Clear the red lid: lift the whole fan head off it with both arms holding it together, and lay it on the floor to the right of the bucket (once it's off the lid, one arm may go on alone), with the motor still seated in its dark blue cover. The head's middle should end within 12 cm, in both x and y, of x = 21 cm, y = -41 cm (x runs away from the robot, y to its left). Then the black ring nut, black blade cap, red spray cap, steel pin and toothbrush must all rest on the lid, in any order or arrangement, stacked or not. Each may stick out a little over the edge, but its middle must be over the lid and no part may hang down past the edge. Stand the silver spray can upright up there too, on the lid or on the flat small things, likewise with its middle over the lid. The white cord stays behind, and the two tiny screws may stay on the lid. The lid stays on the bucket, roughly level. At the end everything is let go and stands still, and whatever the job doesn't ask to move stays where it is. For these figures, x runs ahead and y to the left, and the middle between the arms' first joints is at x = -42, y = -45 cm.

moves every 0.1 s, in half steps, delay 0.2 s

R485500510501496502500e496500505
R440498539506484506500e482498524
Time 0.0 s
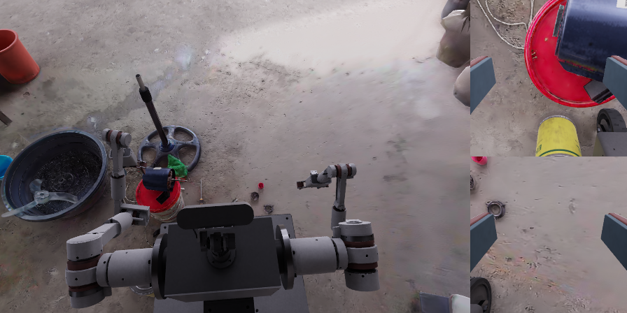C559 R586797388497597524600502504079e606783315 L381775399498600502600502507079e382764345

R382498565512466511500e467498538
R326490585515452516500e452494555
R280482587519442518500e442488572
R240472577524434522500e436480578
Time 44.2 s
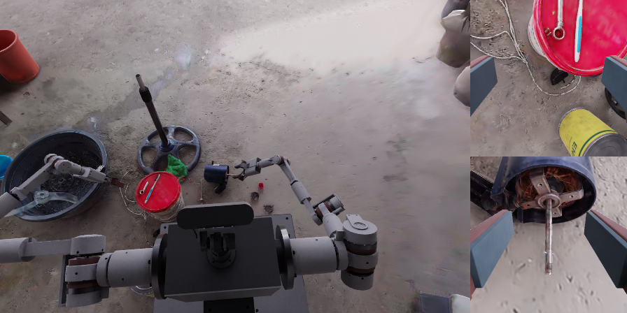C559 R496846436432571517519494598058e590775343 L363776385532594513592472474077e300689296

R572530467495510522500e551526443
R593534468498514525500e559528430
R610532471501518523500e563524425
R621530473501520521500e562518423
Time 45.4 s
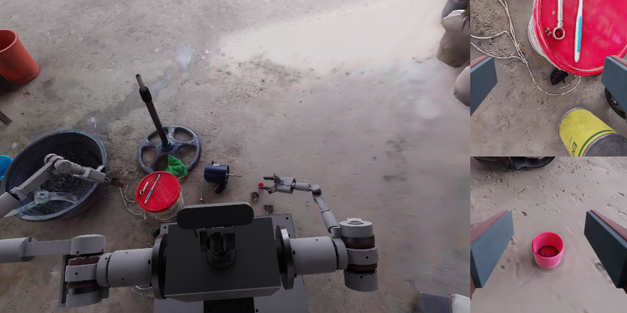C559 R536857424419548535539500592058e611782317 L363776385532594513592472474077e300689296

R500512500
R498524501
R497526499
R496524501
R497526502
R498528501
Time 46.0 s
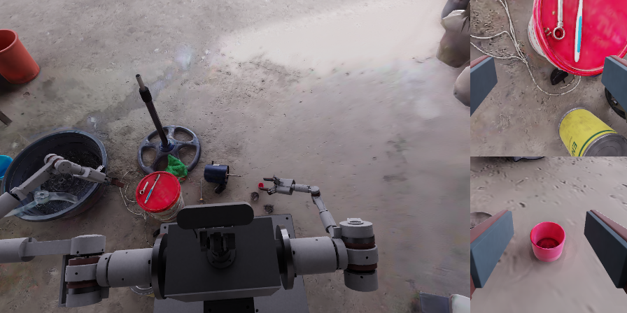C559 R536862424420548535540499592058e608782319 L363776385532594513592472474077e300689296

R498520501
R498512501
R498510501
R500506500498500501460
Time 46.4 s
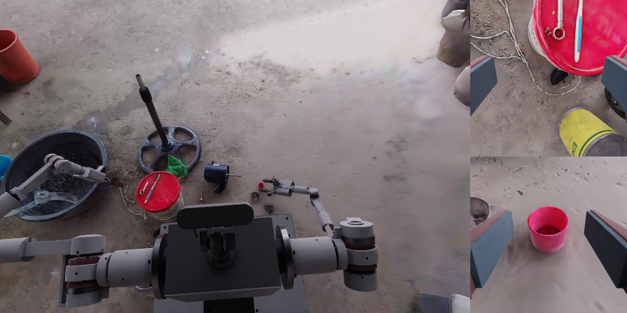C559 R535867424420548535540500592058e605782321 L363776385532594513592472474077e300689296

R500502500498500501460
R501500502500500500470
R500500500500500500485
R500500500500500500485
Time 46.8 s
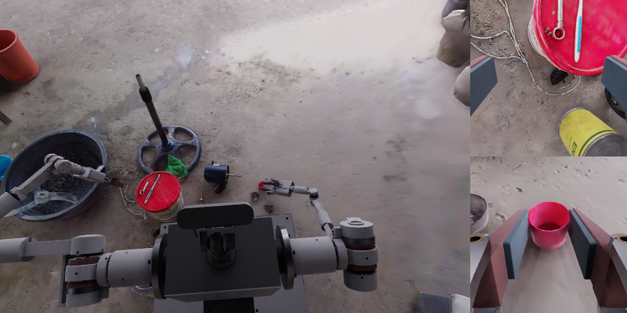C559 R535867424419548535540500592032e604782322 L363776385532594513592472474077e300689296

R500500500500500500485
R500482500
R500464500
R502430499
R503402498
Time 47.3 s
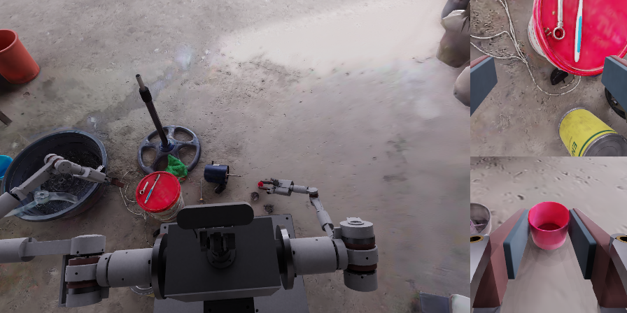C559 R534862426419547535540500592032e608782320 L363776385532594513592472474077e300689296

R505392497
R505390497
R503414498
R503442498
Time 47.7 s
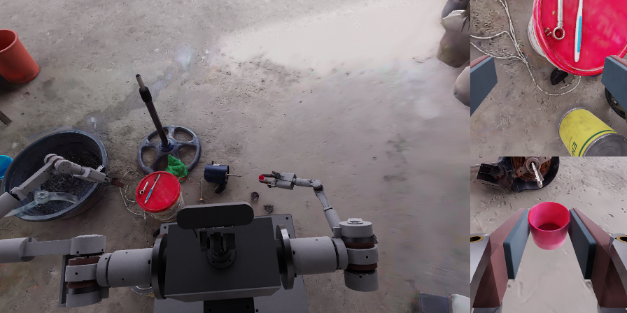C559 R535839425419547535540501592032e618781315 L363776385532594513592472474077e300689296

R502472499
R503494501
hold
hold
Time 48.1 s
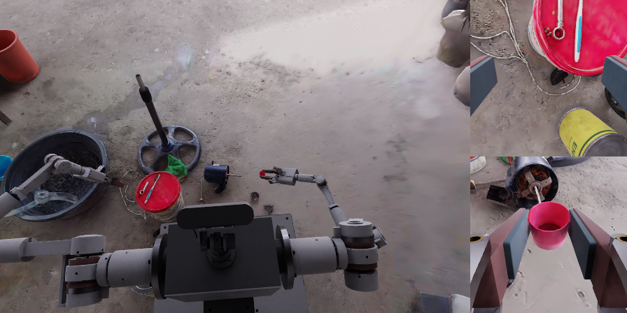C559 R535831425419547535540500592032e622779314 L363776385532594513592472474077e300689296

R477496501e493502507
R415486505496496505490e468506531
R335466507492490510490e432508564
R263442502490486511490e402502591
R217416487492480510490e380490609
